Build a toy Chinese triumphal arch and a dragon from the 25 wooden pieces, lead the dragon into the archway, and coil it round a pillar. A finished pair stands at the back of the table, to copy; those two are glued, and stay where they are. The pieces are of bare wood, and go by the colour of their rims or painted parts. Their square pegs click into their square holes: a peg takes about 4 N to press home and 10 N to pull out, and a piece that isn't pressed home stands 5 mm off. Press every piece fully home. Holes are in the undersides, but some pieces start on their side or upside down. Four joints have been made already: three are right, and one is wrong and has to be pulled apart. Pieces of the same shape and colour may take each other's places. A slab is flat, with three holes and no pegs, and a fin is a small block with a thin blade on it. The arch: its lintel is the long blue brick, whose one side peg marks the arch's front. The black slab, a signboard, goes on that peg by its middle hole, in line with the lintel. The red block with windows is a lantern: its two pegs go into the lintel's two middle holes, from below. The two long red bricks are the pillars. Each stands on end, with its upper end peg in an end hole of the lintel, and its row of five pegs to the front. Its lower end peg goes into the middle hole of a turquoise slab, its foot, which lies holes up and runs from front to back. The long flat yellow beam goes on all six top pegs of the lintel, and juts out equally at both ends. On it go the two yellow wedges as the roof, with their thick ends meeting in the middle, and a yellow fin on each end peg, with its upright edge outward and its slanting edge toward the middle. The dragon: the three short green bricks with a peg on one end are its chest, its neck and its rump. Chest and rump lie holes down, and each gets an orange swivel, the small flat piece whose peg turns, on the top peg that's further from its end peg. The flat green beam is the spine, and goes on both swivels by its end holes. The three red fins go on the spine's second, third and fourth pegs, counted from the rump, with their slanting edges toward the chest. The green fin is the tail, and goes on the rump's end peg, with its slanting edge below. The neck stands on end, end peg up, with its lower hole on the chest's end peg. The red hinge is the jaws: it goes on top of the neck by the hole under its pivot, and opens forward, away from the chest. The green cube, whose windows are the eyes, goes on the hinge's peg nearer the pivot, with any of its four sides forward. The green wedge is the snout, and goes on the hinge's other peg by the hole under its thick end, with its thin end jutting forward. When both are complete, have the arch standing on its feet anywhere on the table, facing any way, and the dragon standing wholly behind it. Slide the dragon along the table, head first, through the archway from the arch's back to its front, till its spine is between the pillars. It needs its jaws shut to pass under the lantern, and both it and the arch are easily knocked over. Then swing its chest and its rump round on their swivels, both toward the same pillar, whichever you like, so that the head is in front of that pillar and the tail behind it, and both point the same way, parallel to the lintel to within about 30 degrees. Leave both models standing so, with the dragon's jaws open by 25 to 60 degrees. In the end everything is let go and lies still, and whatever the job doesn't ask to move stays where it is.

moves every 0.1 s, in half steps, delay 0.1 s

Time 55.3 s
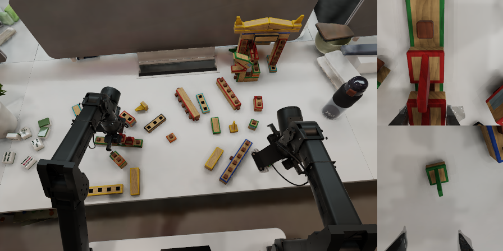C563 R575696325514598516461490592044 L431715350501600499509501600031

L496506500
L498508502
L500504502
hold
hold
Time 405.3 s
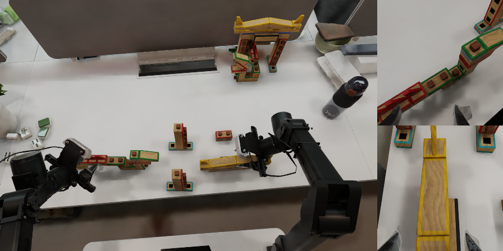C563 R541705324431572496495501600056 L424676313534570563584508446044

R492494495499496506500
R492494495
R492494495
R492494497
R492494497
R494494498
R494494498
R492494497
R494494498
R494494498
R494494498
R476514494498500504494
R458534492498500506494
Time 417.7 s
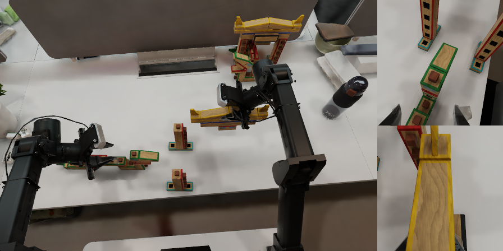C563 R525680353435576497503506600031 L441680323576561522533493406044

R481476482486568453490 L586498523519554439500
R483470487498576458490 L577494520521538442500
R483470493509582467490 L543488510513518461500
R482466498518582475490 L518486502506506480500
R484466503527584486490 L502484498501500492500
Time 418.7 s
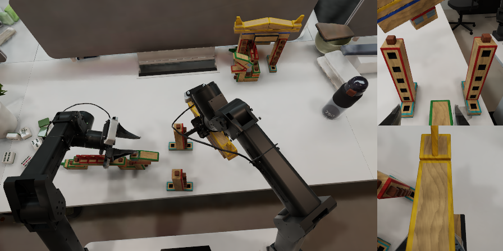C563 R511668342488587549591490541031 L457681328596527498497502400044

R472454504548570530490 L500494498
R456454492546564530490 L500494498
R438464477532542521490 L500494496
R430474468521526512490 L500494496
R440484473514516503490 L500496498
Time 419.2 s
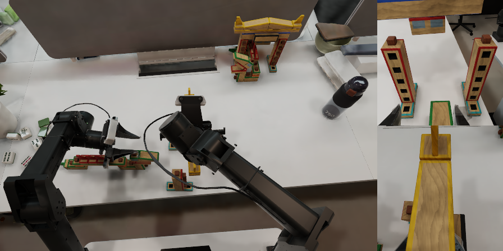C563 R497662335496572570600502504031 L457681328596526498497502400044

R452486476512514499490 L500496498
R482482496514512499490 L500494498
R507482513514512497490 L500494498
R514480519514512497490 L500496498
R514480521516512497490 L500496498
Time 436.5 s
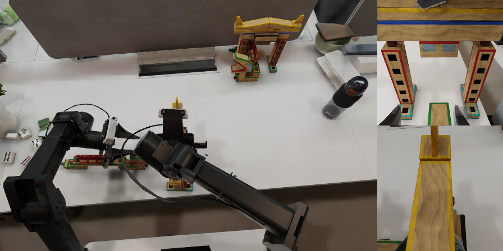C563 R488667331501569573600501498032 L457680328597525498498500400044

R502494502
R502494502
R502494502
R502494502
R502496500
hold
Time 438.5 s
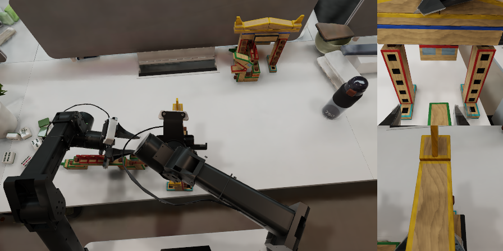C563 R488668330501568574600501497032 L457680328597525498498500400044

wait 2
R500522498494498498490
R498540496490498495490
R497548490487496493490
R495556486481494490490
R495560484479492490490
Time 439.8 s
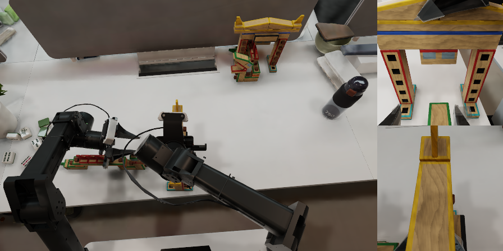C563 R488670331502568574600500497031 L457680328597525498498500400044

R502502496496498500490
R500504496
R500504496
R500504496
R500506496
R500506496
R498504496
R498504496
R500506496
R500506496
R498504496
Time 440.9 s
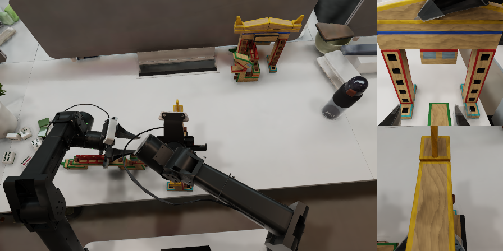C563 R488670331502568574600500497031 L457680328597525498498500400044

R498506496
R500506498
R500506498
R498504496496498500524 L500500500500500500505
R498504496496498500524 L500500500500500500505
R500508496496498500516
R498514496
R498516496494498498500
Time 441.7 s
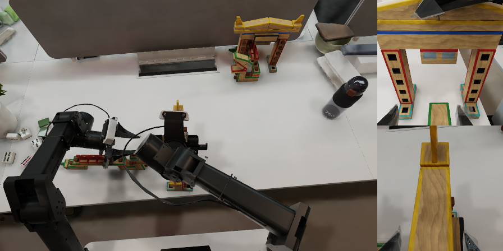C563 R489669331502567574600501497054 L457680328597525498498500400048

R498516496494498498500
R498516496494498498500
R497494486492496497500 L482502496501498508500
R496470476492496497500 L464506495503498516500
R499448466486492495500 L435514490501498532500
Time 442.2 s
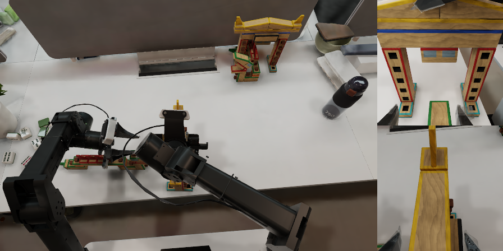C563 R489665331501566575600502497054 L455681328596527499499500400048

R503442462483490491500 L417520485500498542500
R519472467461462481500 L439528485499500536500
R530506472442434473500 L471536488498502526500
R536538481440408479500 L493528493499502514500
R532556479443394489500 L496514498501500506500
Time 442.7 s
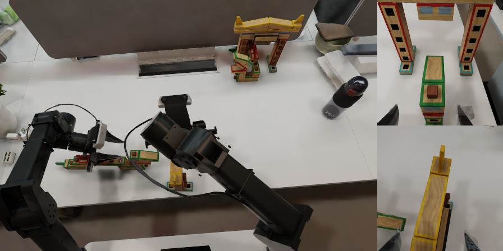C563 R493651327489579560598497521054 L443686326588548500500500400048

R520552478461386511500
R516548479478384528500
R513542483500388546500
R509538485513394557500
R505540486531406565500
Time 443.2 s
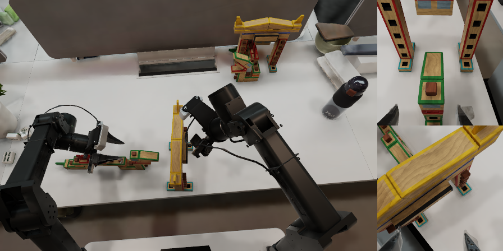C563 R506664326443581517548515587054 L443687326587549500500501400048

R505544488540416570500
R493570489537438557500
R481594490528456547500
R473592492516474529500
R472578494504484520500
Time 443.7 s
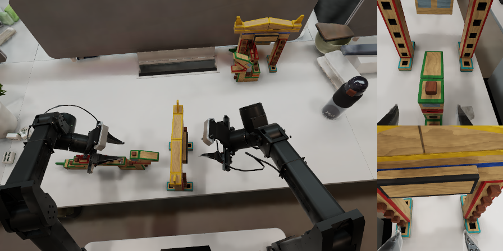C563 R508683325418556505508502600054 L443687326587549500500501400048

R481540492499490514500
R485512487495492512500
R489496485493492511500
R490498481491492509500
R492498479489492509500
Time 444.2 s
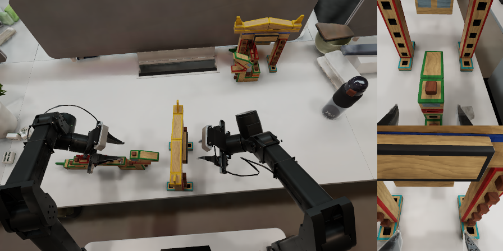C563 R506691327416554507506497600054 L443687326587549500500501400048

R492498479489492509500
R492498481489492509500
R492498481489492509500
R492498481489492509500
R492498481489492509500
R492498481489494509500
R492498481489494509500
R492498481489492509500
R492498481489492509500 L512512499
R492498481489492509500 L522526500
R492500481489492509500 L532536503500500502500
R492500481489492509500 L536538503
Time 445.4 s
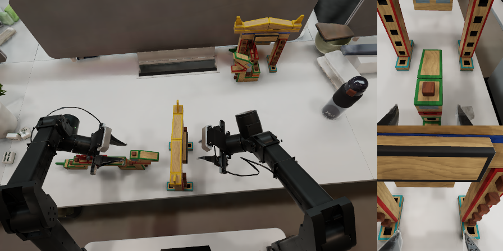C563 R506691326416554506506497600054 L445690325587550500500500400048

R492498481489492509500 L534534505
R492498481489494509500 L528530506
R492498481489494511500 L518516505
R492500481491492509500 L508504503
R492498481491492509500 L504498502
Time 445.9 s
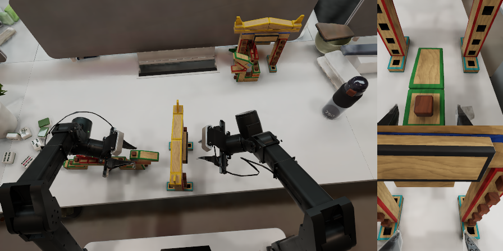C563 R506691326416554507506497600054 L451698325586551500500500400048

R492498481489492509500 L504498502
R492498481489492509500 L504496500
R492498481489492509500 L504496500
R492498481489492509500 L504498500
R492498481489492509500 L504498500
R492498481489492509500 L504498500
R492498481489494509500 L504498500
R492498481489494509500 L504498500
R492498481491492509500 L502496500
R492500481491492509500 L502496502
R492500481489492509500
R492498481489492509500 L502496502500500498471
R492498481489492509500 L502496502500500498471
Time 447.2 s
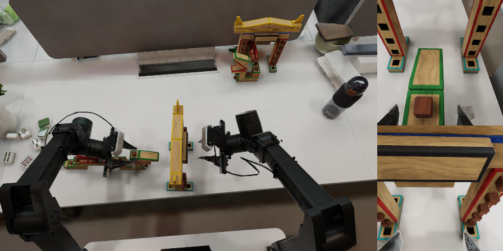C563 R506691326416554506506497600054 L451698325586551500500500400037

R492498481489492509500 L502498502502500498483
R492500481489494509500 L502498502502500500489
R492500481489494509500 L502498502500500500489
R492500481491492509500 L502498500500500500489
R492498481489492509500 L510498501
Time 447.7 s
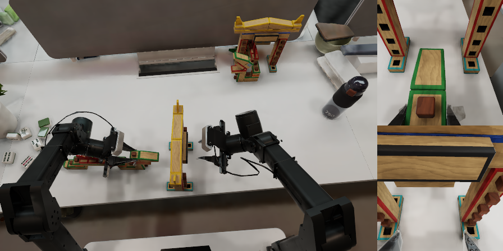C563 R506691326416554507506497600054 L451697325586551500500500400031

R492498481489492509500 L522498502
R492498481489492509500 L538498499
R492498481489492509500 L550498500
R492498481489494509500 L556498501
R492500481489494509500 L556498501
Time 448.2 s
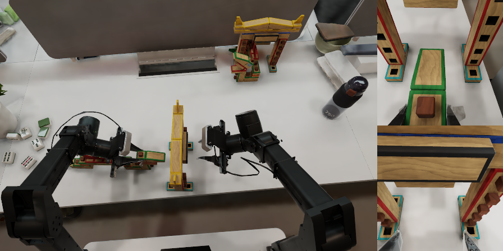C563 R506691326416554506506497600054 L458697325586552500500500400031

R492500481491492509500 L556498503500500498490
R492498481491492509500 L558498503
R492498481489492509500 L558498503
R492498481489492509500 L558498503
R492498481489492509500 L556498503
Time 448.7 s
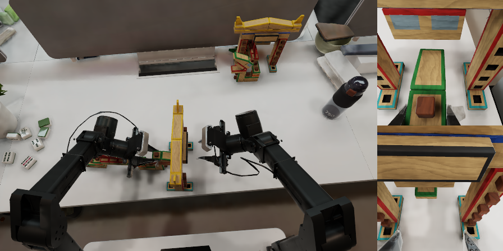C563 R506691326416554506506497600054 L473697325586551499499500400031

R492498481489492509500 L556498503
R492500481489494509500 L546498504
R492500481489494509500 L536498505
R492500481491492509500 L520500506
R492498481491492509500 L508498505
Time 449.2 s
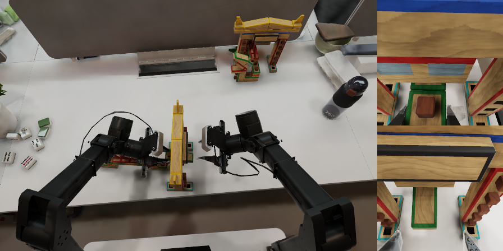C563 R506691326416554507506497600054 L482697324586552499500499400031

R492498481489492509500 L504498504
R492498481489492509500 L502500504
R492498481489492509500 L502500504
R492498481489492509500 L502498504
R492498481489494509500 L502498504
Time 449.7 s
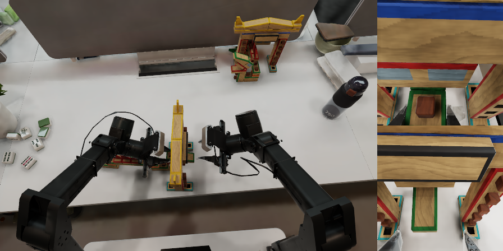C563 R506691326416554506506497600054 L482697324586552499500499400031

R492500481489494509500 L502500504
R492500481491492509500 L502500504
R492498481491492509500 L504500504
R492498481489492509500 L504498504
R492498481489492509500 L502500504
R492498481489492509500 L502500504
R478510472487490515500 L502500504502500498515
R465520465482488521500 L502500504502500498515
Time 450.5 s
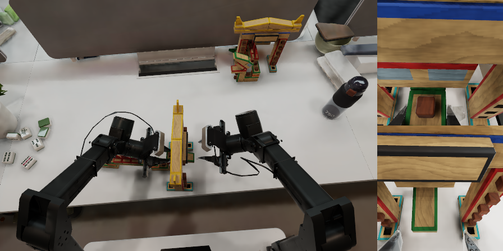C563 R506691326416553506505497600054 L482698324586551499500499400033

R455532468482488521500 L478488504502500498510
R454536476485490517500 L453476504502500500500
R457534480489492511500 L409484506505498512500
R463530483489492509500 L379496506508500523500
R477520486491494507500 L361518502505502533500
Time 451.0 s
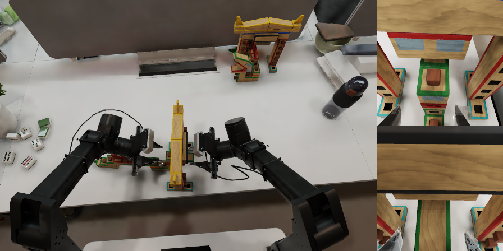C563 R498698324412548502502500600054 L471695326584554501502500400044

R489512485489494507500 L359528500503506534500
R495504484489494507500 L384530498498508528500
R496504482490494505500 L406524496496510522500
R496504480490494505500 L450514496499510512500
R496504480490494505500 L480508494499506506500
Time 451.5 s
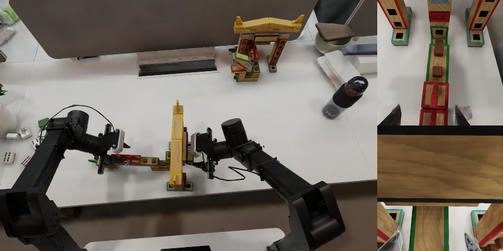C563 R496700324412547502503500600054 L444698327572570500500501400044

R498504482490494505500 L496504496
R498502482490492505500 L498504500
R498502482492492505500 L498504500
R496502482490492505500 L498504500
R496502482489494507500 L498504500
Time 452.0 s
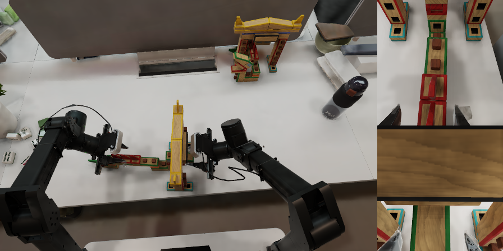C563 R496700324412548502503501600054 L443699326571570499498501400044

R498502482489494507500 L498504500
R498502482492492505500 L496504500
R496502482492492505500 L498504500
R496502482490492505500
R498502482489494507500
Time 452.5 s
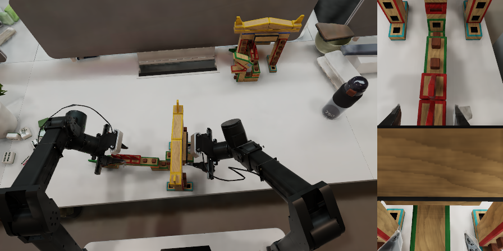C563 R496700324412548502503501600054 L443699326571571499498501400044

R498502482489494507500
R496502482492492505500
R496500482492492505500
R498502482490492505500
R498502482490492505500
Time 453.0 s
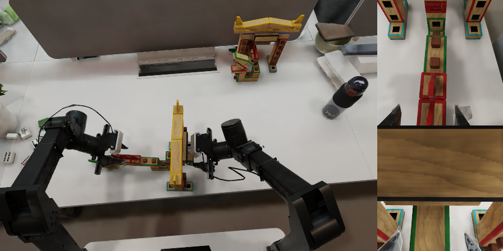C563 R496700324412548502503501600054 L443699326571571499498501400044

R498502482490492505500
R496502482489494507500
R496504482489494507500
R498502482491492507500
R498502482492492505500
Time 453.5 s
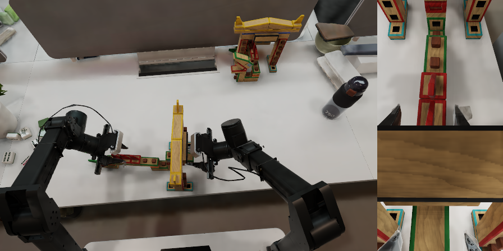C563 R496700324412548502503501600054 L443699326571571499498501400044

R496502480490492505500
R496502480490492505466
R498502482490492505466
R498502482490494505479
R496502482489494507490
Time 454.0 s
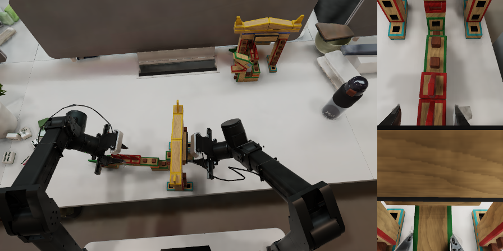C563 R496700324412548502503501600031 L443699326571571499498501400044

R496502482491494507490
R496502482492492505489
R505502482492492505490
R515502483490492505490
R534504481490492505490
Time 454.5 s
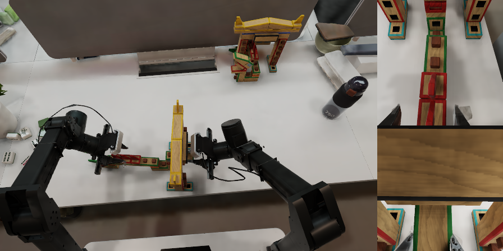C563 R496700324412548502503500600031 L443699326571571499498501400044

R550504482490494505490
R560504483490494505490
R560504481489492507490
R560504481489492507490
R560502481490494505490
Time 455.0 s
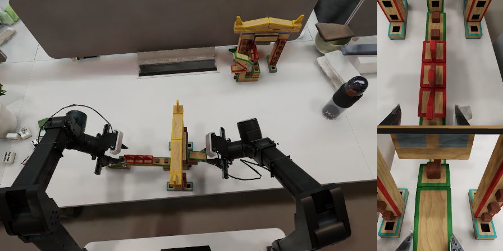C563 R509700324412548501502501600031 L443699326571571499498501400044

R556502481489494507490
R552502480489494507490
R550502480489496509490
R550502480489496509490
R548500482489496509490
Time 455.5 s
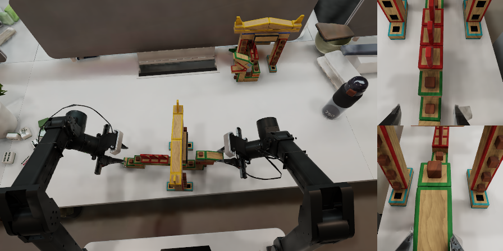C563 R524701324413549500501501600031 L443699326571571499498501400044

R546500484489498507490
R546500484491498507490
R548500484491498509490
R543498486492500505490
R537494485490500499490
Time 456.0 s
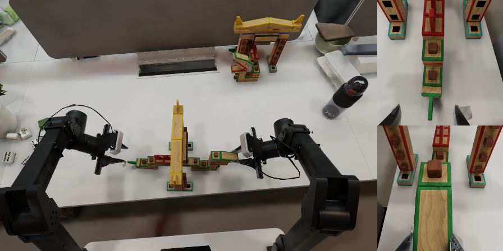C563 R537701323413549499499501600031 L443699326571571499498501400044

R515484487489500483490
R495476490490502471490
R485474491491504463490
R481474490489506463490
R479476490487506465490
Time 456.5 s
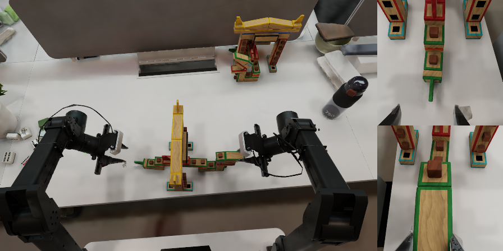C563 R539697323428570499499500600031 L443699326571571499498501400044

R477476490489506465490
R477480488489506467490
R475482486489506467490
R475486484488506475490
R477490484488506481490
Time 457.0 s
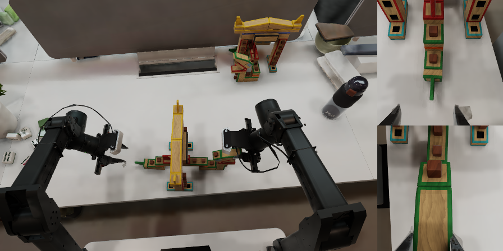C563 R535691324457590501501499600031 L443699326571571499498501400044

R479496484485504489490
R483500485487502491490
R485502483488502499490
R489504483488502503490
R489504483487502507490
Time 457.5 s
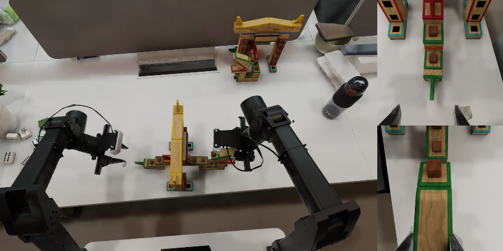C563 R534690324470595501503500600031 L443699326571571499498501400044

R489502485489500507490
R487504485489500509490
R487504485489500509490
R487504485489500509490
R487504485489500509490
R487504485489500509490
R487502485489500509490
R487500489491500507490
R489498493496498506490
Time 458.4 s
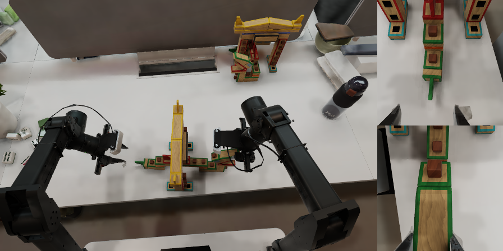C563 R534690322469595498504504600031 L443699326571571499498501400044

R490498497498498506490
R490498497
R490498497
R490498497
R490498497
R490498497
R490498497
R492498497
R496498500
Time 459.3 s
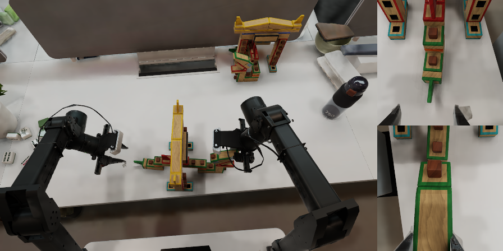C563 R533690322467594497504505600031 L443699326571571499498501400044

hold
hold
hold
R496498500
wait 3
R498498500500500500536 L500500500500500500480
R498498500500500500536 L500500500500500500480
